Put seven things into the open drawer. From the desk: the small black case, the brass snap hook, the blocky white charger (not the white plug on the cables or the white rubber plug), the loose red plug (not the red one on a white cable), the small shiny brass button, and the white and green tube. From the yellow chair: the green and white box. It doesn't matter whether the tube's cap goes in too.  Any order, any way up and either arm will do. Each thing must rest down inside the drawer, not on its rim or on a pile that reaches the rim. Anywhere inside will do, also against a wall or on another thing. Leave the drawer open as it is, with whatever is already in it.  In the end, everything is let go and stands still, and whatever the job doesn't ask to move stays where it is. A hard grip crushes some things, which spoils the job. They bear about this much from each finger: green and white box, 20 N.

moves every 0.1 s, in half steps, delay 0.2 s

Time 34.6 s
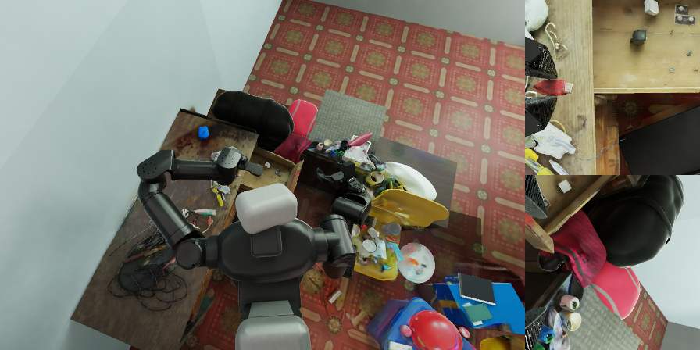C572 R575763350473558577594499534093e572753231 L463775342490599503463499407018e402685309

L613554515
L589588518500502504490
L533620512
L494634508500500504490
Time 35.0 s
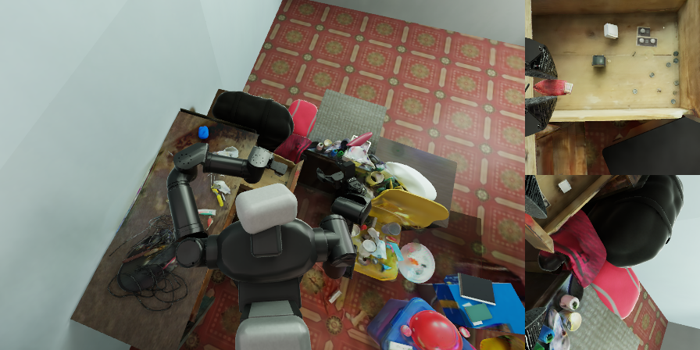C572 R575763350473558577594499534093e572753231 L488782346488599504461499408018e426692319

L468638504
L470634503
L472624503
L476618501
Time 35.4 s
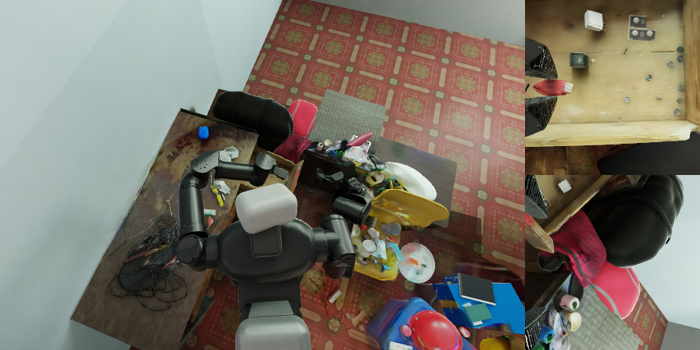C572 R575763350473558577594499534093e572753231 L488811349486599505461499408018e434709316

L482592499e515564471
L486568497e511552474
L492548496
L494538500
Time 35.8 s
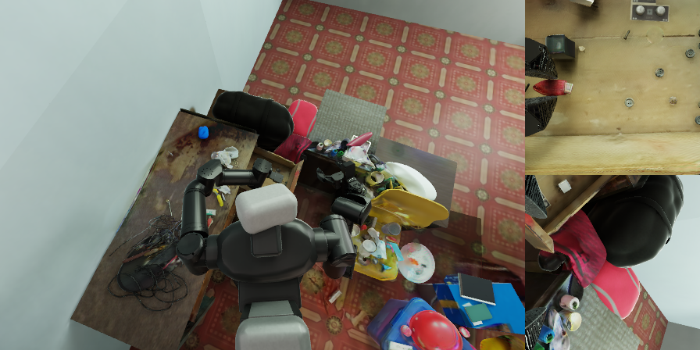C572 R575763350473558577594499534093e572753231 L484829349486599504461498408018e436720311

L496520502502500502514
L498508500502500502513
L500502500500500500511
L498502500500500500505
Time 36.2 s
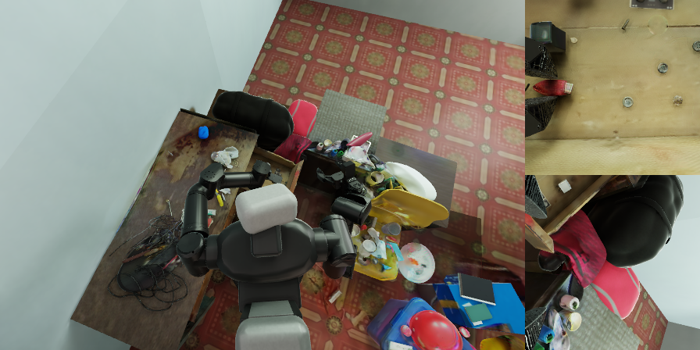C572 R575763350473558577594499534093e572753231 L484834349485599504461498408025e437723309

hold
hold
hold
hold
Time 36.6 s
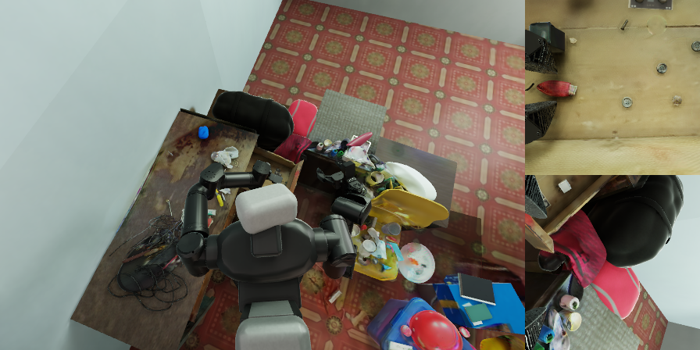C572 R575763350473558577594499534093e572753231 L484834349485599504461498408029e436722310

hold
L502480500
L506458498
L516420499
L522394497
L526372499500500496500
L528364497500498494500
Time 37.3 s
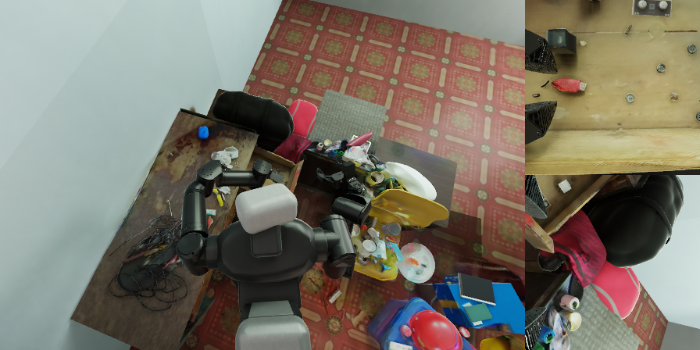C572 R575763350473558577594499534093e572753231 L485820348484599504462498408029e434716313

L526360499502496492500e477440519
L526360495502494490500e477440515
L499370478501492488500
L472378463501490486500
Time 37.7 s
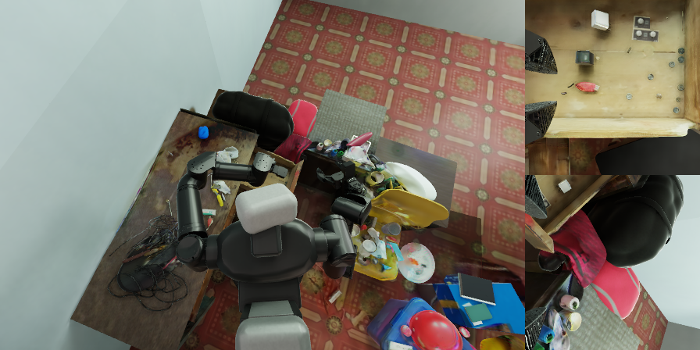C572 R575763350473558577594499534093e572753231 L489794347488599503466499406029e427704316

L431420441501488484500
L407454430501490484500
L392486419497490486507
L390494419497490486507
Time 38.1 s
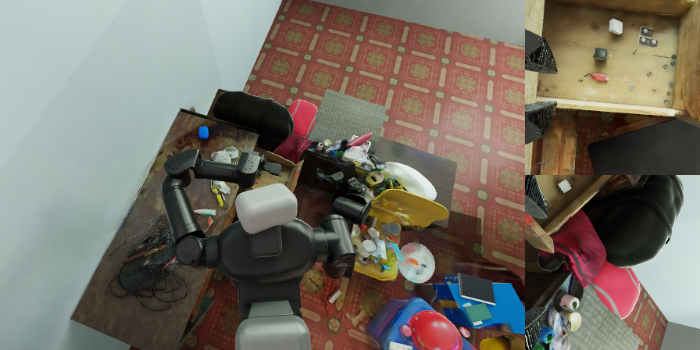C572 R575763350473558577594499534093e572753231 L480777339497600503473502404029e413698313

L386498417497488488507
L388498419497488488500
L390500419497488486505
L386498419497488486500
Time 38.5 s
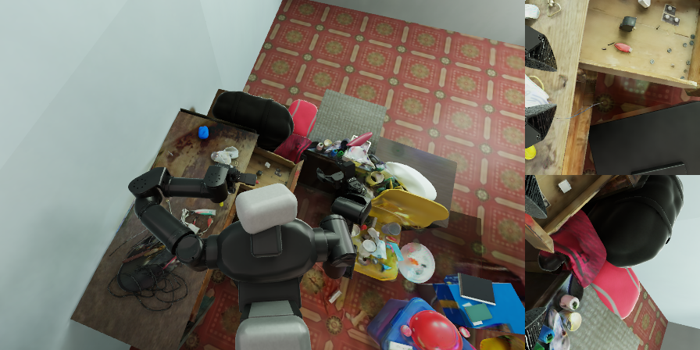C572 R575763350473558577594499534093e572753231 L457776323506600502481503402036e386698292

L384498418497488488505
L382498422496486490500
L385510425494484490505
L389522427494482492500
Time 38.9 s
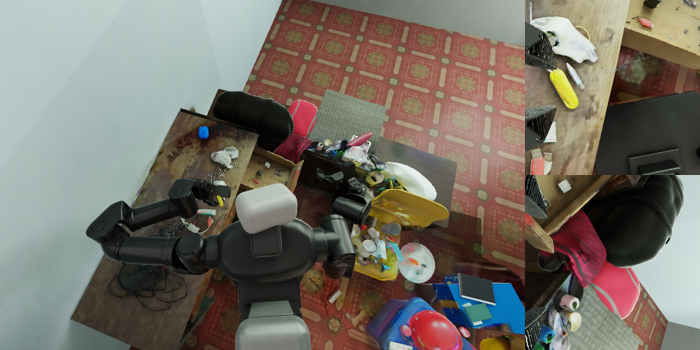C572 R575763350473558577594499534093e572753231 L432776305518598500488503401041e368688252

L430540447494486496500
L471552471496490498500
L499532486
L500510492
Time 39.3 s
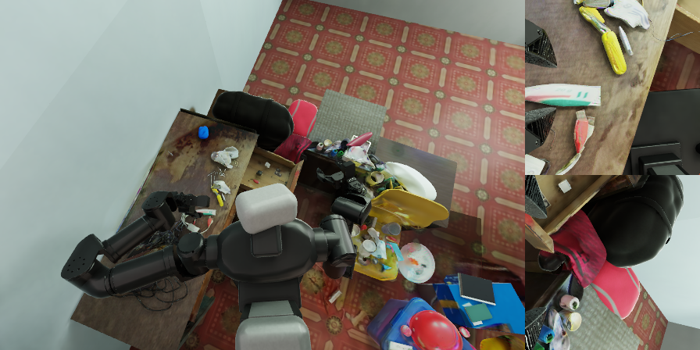C572 R575763350473558577594499534093e572753231 L418783295522598501498501400045e368677230

hold
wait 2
L506518496500506500500
L512538495500512500500
L514540493498508498500
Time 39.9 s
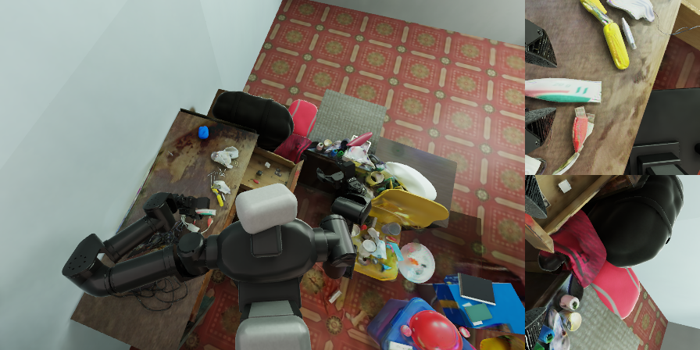C572 R575763350473558577594499534093e572753231 L418785295522598500497501400045e367678231

L510532494
L504516496498500500460
L502506496498500500460
L502500500500500500463
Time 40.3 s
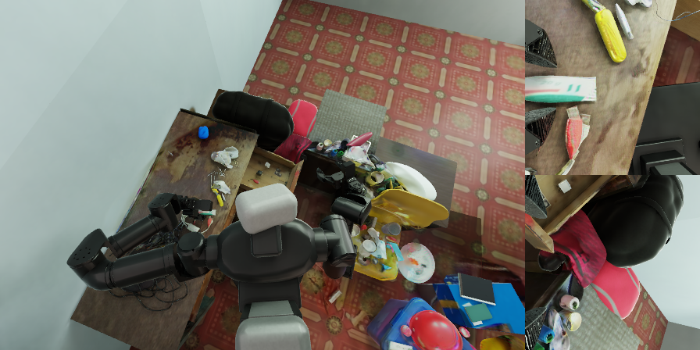C572 R575763350473558577594499534093e572753231 L420791294522597498493500400037e367680234

L502500500500500500470
L502502500500500500470
L502502500500500500470
L500490500
L496478500
L492454502
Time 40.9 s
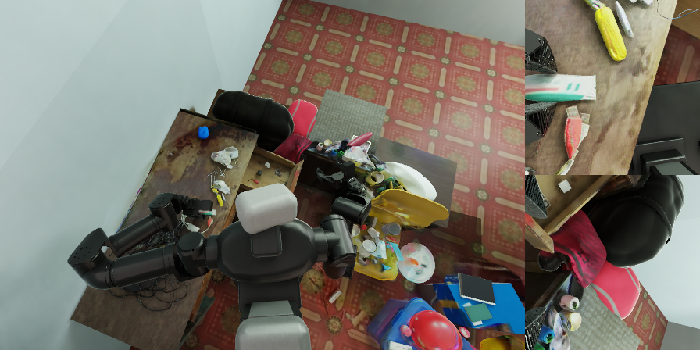C572 R575763350473558577594499534093e572753231 L419791294522597498493499400031e367680234

L490438504
L488438507
L490444508
L496466506
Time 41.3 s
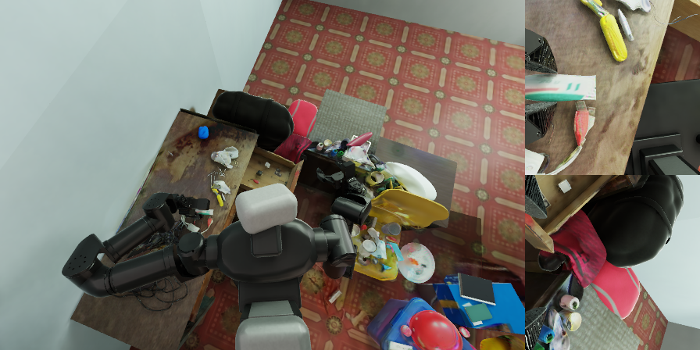C572 R575763350473558577594499534093e572753231 L417781293522597497493499400031e368676229

L500488506
L502498502
hold
hold
